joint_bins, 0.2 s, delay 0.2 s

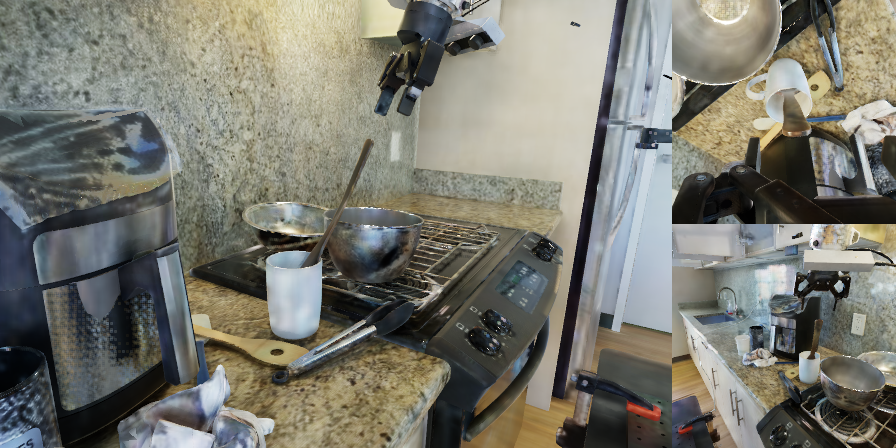R joints 14 -13 -31 -124 15 120 -73, 525 -97 352, 23 29 -93, -75 66 2, 88. Camera 214 544 360, 52 -81 -25, -84 -54 1

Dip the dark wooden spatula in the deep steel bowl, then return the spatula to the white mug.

128 127 128 128 128 128 129 254
